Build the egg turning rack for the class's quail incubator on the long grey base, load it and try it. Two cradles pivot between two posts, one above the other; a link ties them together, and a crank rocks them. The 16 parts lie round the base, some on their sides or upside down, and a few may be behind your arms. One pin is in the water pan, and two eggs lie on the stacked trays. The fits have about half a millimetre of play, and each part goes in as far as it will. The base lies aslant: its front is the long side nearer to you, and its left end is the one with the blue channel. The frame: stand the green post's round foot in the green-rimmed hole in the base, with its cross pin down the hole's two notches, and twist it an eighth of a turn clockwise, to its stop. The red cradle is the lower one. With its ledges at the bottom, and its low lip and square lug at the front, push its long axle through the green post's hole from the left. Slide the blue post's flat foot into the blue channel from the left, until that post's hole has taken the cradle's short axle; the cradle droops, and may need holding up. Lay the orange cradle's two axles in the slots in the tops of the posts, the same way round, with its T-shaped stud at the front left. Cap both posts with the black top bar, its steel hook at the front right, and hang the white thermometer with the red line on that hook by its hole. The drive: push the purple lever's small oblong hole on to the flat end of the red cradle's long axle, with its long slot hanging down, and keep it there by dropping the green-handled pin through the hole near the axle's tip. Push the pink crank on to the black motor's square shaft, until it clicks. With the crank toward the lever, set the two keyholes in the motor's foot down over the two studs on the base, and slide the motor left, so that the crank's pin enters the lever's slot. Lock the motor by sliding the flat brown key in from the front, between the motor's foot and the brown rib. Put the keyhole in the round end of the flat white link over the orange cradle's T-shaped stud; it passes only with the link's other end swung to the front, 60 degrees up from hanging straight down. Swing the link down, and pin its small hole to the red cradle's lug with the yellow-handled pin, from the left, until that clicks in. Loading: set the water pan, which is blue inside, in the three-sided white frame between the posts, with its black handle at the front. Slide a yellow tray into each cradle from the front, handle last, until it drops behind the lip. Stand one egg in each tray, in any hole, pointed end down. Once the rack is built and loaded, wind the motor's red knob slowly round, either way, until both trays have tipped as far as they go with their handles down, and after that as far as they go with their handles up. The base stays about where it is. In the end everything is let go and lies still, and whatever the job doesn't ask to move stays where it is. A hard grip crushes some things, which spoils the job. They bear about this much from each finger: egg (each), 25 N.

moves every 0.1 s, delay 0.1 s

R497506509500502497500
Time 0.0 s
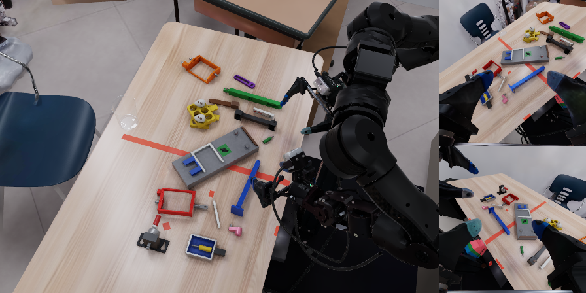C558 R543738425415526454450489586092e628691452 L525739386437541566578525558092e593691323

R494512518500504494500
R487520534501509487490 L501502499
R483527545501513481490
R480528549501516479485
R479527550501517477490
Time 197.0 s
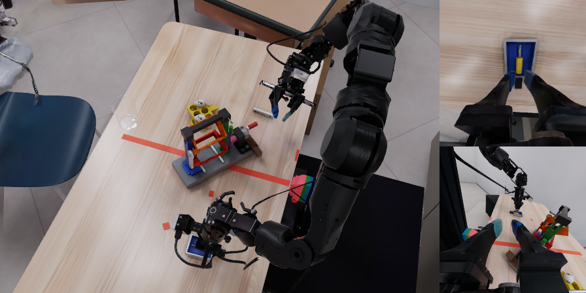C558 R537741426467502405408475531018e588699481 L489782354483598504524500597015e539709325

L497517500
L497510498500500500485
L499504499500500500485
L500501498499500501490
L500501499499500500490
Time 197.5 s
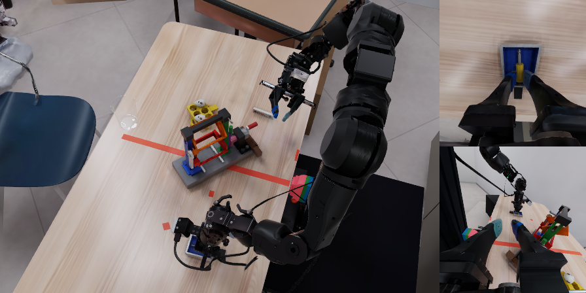C558 R537741426467502405408475531018e588699481 L488786354483598505525500597011e539711328

L500500499500500500490
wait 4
L500489499
L501478500
L493472511499514507490
L486472523498528513490
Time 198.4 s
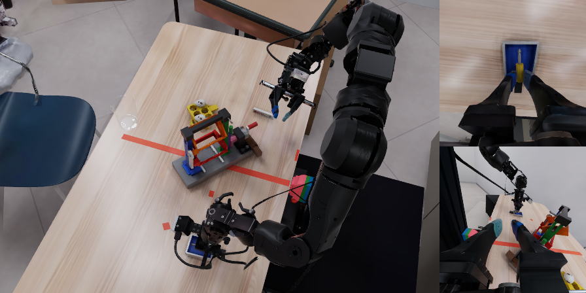C558 R537741426467502405408475531018e588699481 L488781354481598504528501596011e539710326

L486480529498535515490
L483484528498536517490
L484490526497537516490
L484492525497537516490
L484493525497536516490
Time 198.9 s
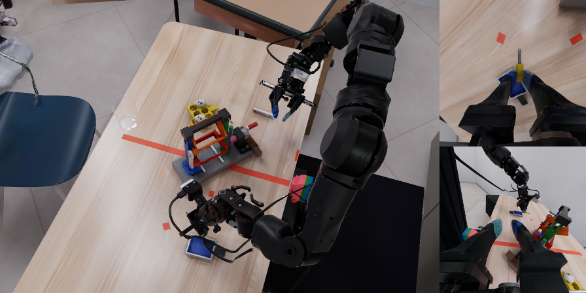C558 R537741426467502405408475531018e588699481 L481774368462590519577520561011e536706324

L484494523496535516490
L484495523497535516490
L484495524497535516490
L484496524496535515490
L483496525497536515490
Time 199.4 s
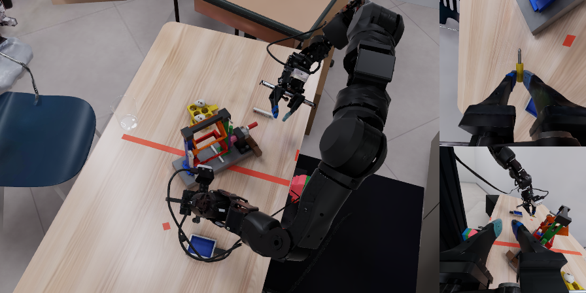C558 R537741426467502406408475531018e588699481 L474771381457579543588548500011e530705327

L482496523497535516490
L483496522496534516490e481499523
L483496522497534516490
L483496522498532515490
L486496515497524512490
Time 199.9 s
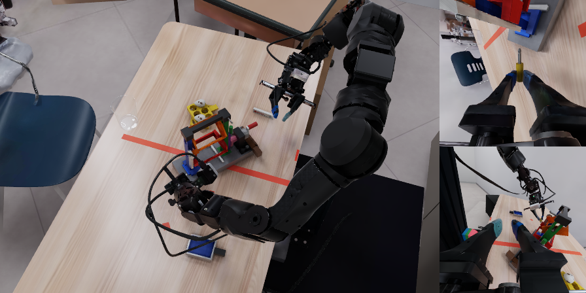C558 R537741426467502406408475531018e588699481 L468770394472571564552568448011e520704337

L490494512498517510490
L499497508499509506490
L505499506
L505498504e506506496
Le506506498
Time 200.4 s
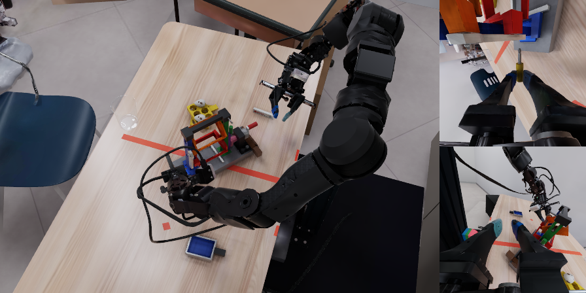C558 R537741426467502406408475531018e588699481 L466769399479570568531571437011e516703344

L498498500
L499499501
hold
L499499500
hold
L501499502500499500490
L504499504
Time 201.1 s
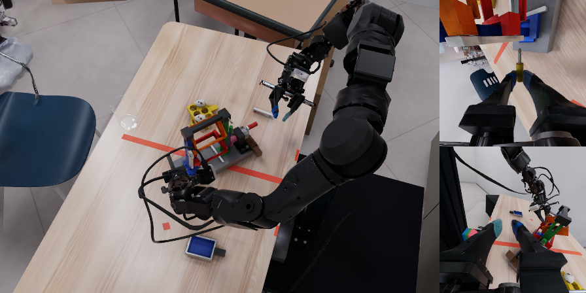C558 R537741426467502406408475531018e588699481 L467769399478570568532571437011e518704343

L506499504
L506500503
L505499503
L506499504
L503499502
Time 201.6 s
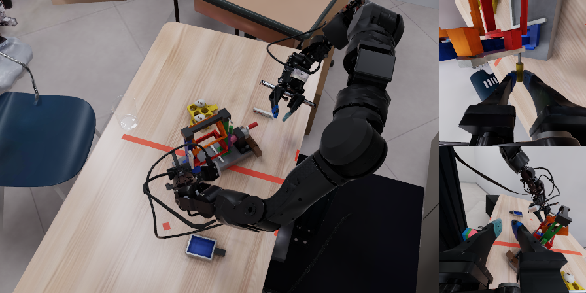C558 R537741426467502406408475531018e588699481 L469769401478570568532571437011e519705342

hold
hold
hold
L500497498
L501494497501500499490
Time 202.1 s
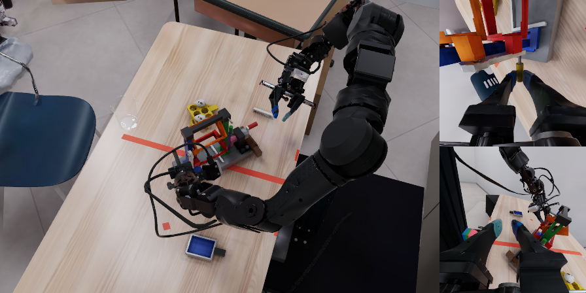C558 R537741426467502406408475531018e588699481 L470768401478570568532571437011e519705341

L501495498
L500495498
L500493498
L500493498
L500493500
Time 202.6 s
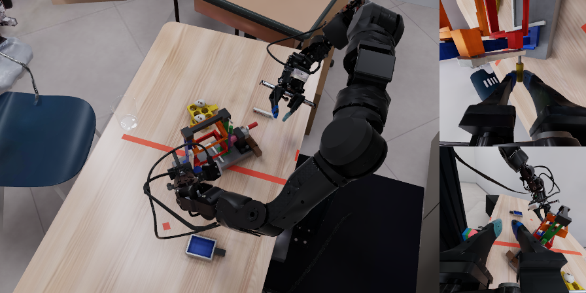C558 R537741426467502406408475531018e588699481 L470766400479570568533571437011e519704339

L500492501
L499493500
L499496500
L499497501
L499498501
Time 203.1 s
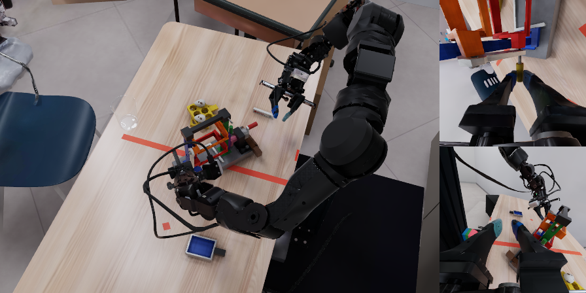C558 R537741426467502406408475531018e588699481 L471764400479570568533571437011e519703337

L499498501
hold
hold
L501500501
L504500502
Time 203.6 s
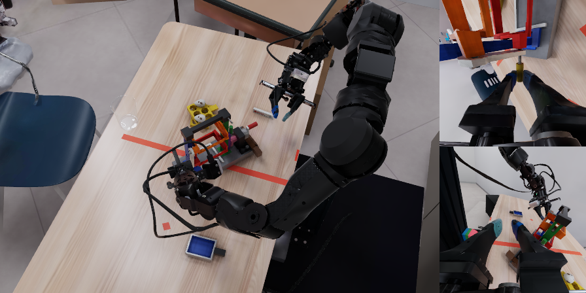C558 R537741426467502406408475531018e588699481 L471764400479570569532571438011e519703337

L507501503
L508501504
L506501503
L506501503
L507501504
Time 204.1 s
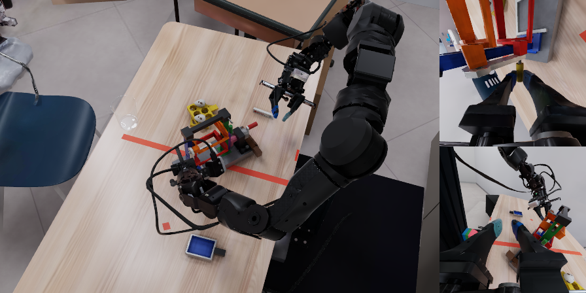C558 R537741426467502406408475531018e588699481 L473763401479570569532571438011e520703336

L506501503
L506500503
L507501504
L507501504
L506501503
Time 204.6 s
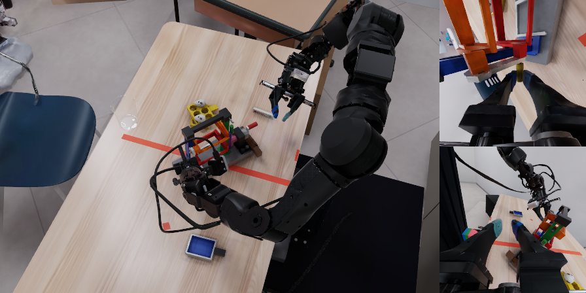C558 R537741426467502406408475531018e588699481 L474764402478570568532571437011e521704336

L504501502
L503501501
L503501501
L503501501
L502501501
L502501501
hold
R502505504500505498500 L502500500500500500514
R504509508501511495500 L502499501500501500510
R507518516502521489500 L502492493500500500506
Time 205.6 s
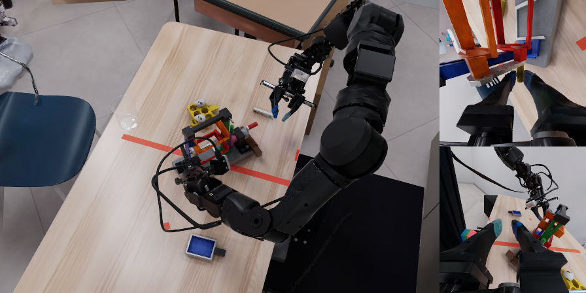C558 R537742428460503408410478538018e591698480 L476764403479569569532571438021e522703333

R508523521501529485500 L501485484
R511527522501533482500 L518478484507499497500
R511527522501534482500 L536473491515501493500
R509527522500535482506 L554480507523503488506
R508528522500535483506 L562486522530503485506
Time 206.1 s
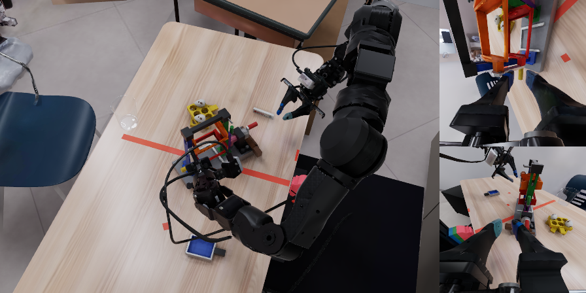C558 R539754439421521443441497580019e600695480 L486754399485559580538578450022e527701326

R508528521500535483505 L564494530532503483508
R507528520499535483500 L561498532531502483505
R506528521499535483500 L552501533526501485506
R505529523500535483500e515517478 L547505532522502487500
R502528521500532486505e512520475 L530504526514501491500e517524524
